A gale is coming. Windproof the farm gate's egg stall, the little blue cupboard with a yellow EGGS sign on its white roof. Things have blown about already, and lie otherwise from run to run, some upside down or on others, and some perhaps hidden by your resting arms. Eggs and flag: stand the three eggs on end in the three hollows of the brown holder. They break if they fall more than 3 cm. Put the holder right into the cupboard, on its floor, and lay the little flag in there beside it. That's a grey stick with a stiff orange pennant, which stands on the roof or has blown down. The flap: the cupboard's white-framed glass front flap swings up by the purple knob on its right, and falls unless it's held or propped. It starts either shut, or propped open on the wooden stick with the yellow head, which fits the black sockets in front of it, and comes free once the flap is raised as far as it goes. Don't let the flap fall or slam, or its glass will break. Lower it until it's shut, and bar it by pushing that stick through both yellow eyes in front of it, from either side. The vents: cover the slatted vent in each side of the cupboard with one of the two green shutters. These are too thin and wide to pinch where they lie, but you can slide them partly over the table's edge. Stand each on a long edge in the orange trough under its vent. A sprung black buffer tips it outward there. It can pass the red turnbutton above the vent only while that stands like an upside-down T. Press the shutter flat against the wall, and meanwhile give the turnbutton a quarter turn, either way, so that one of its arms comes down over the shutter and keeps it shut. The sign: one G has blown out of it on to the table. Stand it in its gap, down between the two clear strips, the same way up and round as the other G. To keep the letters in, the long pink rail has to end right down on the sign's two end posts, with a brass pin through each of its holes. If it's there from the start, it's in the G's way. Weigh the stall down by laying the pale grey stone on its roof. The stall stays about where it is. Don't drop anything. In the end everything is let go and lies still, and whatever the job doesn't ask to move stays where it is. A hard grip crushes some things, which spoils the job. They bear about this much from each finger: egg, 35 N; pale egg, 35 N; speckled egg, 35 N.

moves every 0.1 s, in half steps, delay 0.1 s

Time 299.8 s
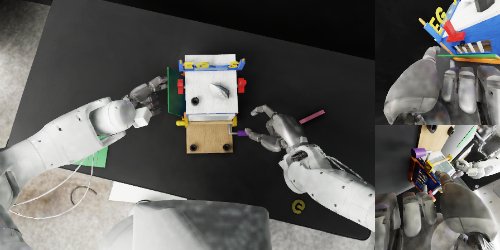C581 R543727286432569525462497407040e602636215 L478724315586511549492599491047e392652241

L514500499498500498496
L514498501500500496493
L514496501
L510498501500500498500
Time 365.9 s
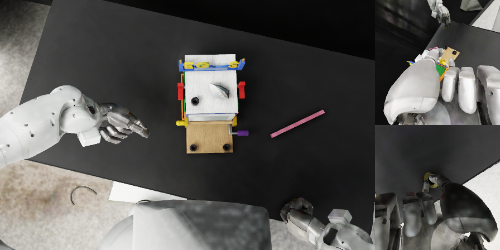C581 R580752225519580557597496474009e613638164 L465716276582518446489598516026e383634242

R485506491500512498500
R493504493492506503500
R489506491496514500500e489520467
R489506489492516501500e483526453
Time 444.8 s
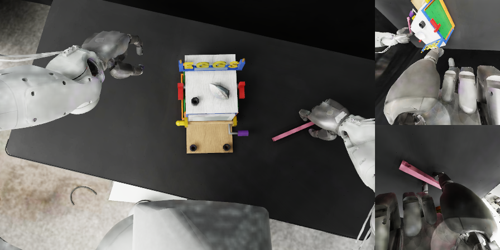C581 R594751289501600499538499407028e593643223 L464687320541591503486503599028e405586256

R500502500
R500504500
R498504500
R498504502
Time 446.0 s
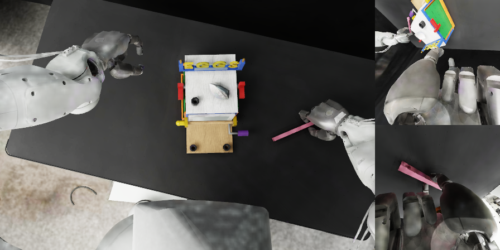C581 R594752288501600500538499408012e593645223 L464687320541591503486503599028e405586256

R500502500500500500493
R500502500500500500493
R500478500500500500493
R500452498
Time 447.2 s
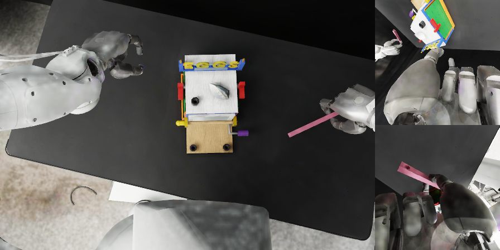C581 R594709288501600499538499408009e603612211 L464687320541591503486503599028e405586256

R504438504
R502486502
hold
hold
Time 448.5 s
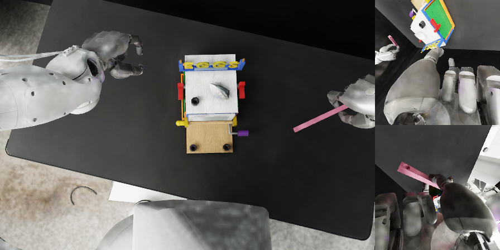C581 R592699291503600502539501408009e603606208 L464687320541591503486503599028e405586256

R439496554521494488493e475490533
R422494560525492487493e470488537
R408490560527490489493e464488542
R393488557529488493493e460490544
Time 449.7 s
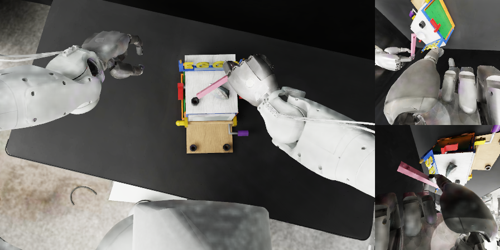C581 R528691314502582557553547430009e579601231 L464687320541591503486503599028e405586256

R440492486509494509493e475500513
R465496492505498506493e485502508
R485498495e494500503
hold
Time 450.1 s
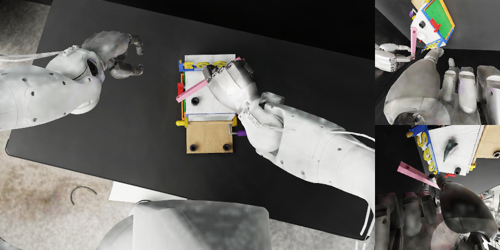C581 R515689312495578562552555435009e574601234 L464687320541591503486503599028e405586256

hold
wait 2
L500504500498498500500e502502502
L500514500488496499500e511504507
L504524500474494501500e522504516
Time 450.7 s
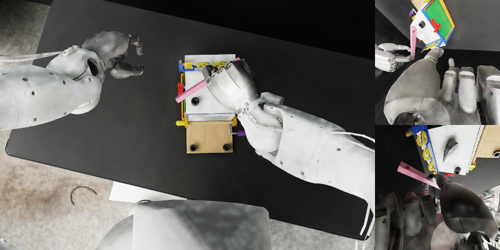C581 R514689312495578562552555435009e574601234 L464688320541591502485505599028e406586257

L514528497466490499500e534506521
L529528491457490494500e541510526
L547522485453490489500e547514527
L564512479452490483500e551516527
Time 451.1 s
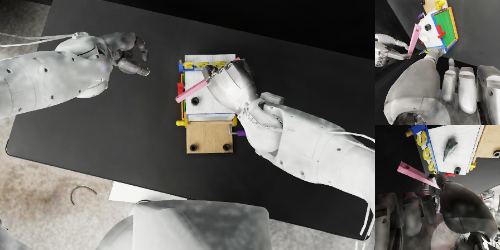C581 R514689312495578562552555435009e574601234 L468694319545587479478534592028e414588261

L578500476452494479500e551520525
L588488475453496475500e549522523
L590478477459498472500e546522519
L582474480467500473500e540520516
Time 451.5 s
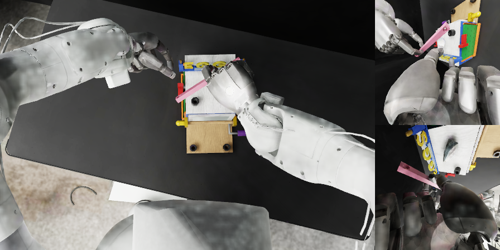C581 R514689312495578562552555435009e574601234 L483693315558568456482564574028e423591266

L563478486476500478500e529516511
L537486492485500487500e517510506
L514494497495500494500e506504501
hold
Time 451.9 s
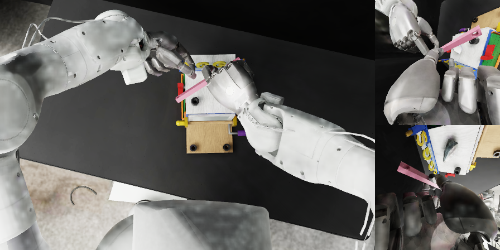C581 R514689312495578562552555435009e574601234 L497688312568548445493579560028e429595268

hold
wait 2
L506506495
L509510491
L511510491500502500500
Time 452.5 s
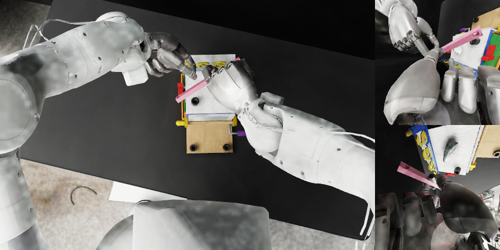C581 R514689312495578562552555435009e574601234 L498689311568548445493579561028e430595268

L509508493502502498500
L509506493
L507506493
L507504493
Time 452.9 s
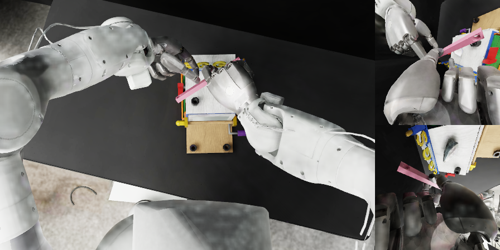C581 R514689312495578562552555435009e574601234 L500690309568548444495579561028e430596269

L507504493
L508504495
L508504495
L506502495
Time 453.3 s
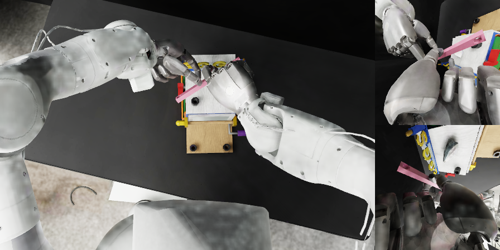C581 R514689312495578562552555435009e574601234 L501691308568548444495579561028e431596269

L506502495
L506502497
L506504497
L506504495
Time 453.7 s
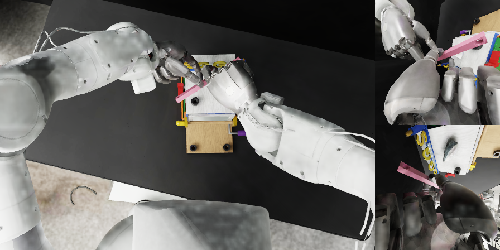C581 R514689312495578562552555435009e574601234 L502692308568548444495579561028e432596269

L506502495
L506502497
L506502497
L506502495
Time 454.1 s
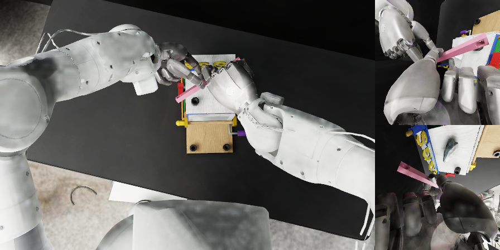C581 R514689312495578562552555435009e574601234 L503693307568548444495579561028e432597269

L506502495
L504502498
L502502498500502500471
L502500498500502500471
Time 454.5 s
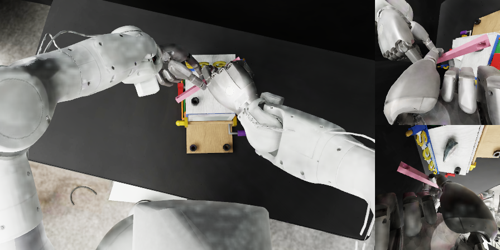C581 R514689312495578562552555435009e574601234 L504693306568548444495579561021e433597269

L502500498500500500488
L500500500500500500488
L500500500500500500488
hold
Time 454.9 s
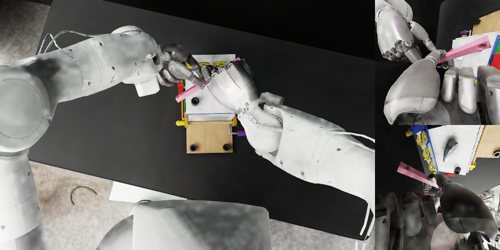C581 R514689312495578562552555435009e574601234 L504693306568548444495579561014e433597269

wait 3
R500500500500500500521
R500500500500500500521
R500500500500500500514
hold
hold
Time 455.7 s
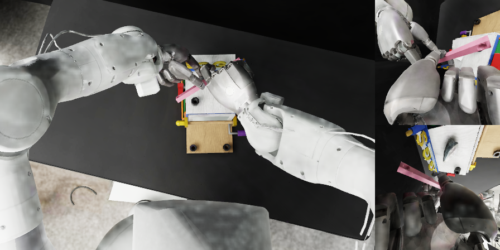C581 R514689312495578562552555435025e574600234 L504693306568548444495579561014e433597269

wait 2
R502470478
R503442453
R515454468
R523480488e542502474
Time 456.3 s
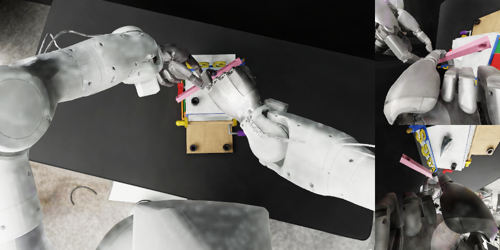C581 R515682306495578562553555435026e577595230 L504693306568548444495579561014e433597269

R525488491e548514475
R525488491
R523488492
R525488491
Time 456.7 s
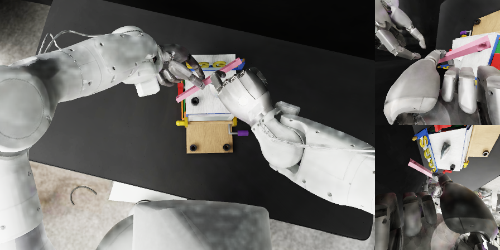C581 R520679304495578562552555435026e584595224 L504693306568548444495579561014e433597269

R523488492e538510474
R516492494e536518478
R520498500
R524498504
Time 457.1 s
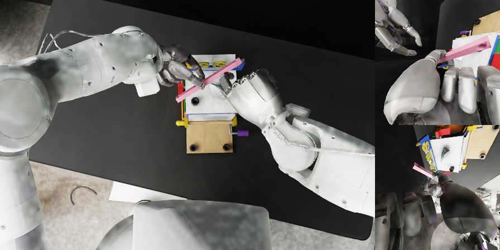C581 R524677302495578562552555435026e590596220 L504693306568548444495579561014e433597269

R526498503
R526498503e526516481
R528498503e530520479
R530500503
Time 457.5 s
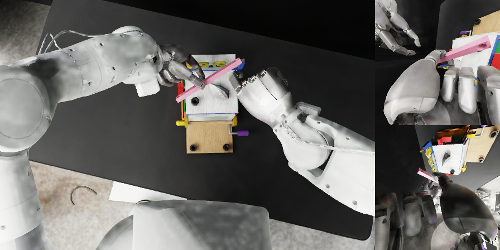C581 R530676303495578562553555435026e594598217 L504693306568548444495579561014e433597269

R526498503
R521498504
R522498504
R526498503e518512482
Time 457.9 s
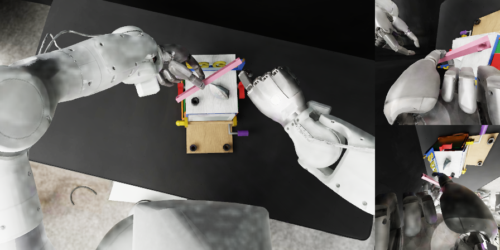C581 R535676304495578562552555435026e597599214 L504693306568548444495579561014e433597269

R528498503e518514482
R528500503
R526498503
R526498503
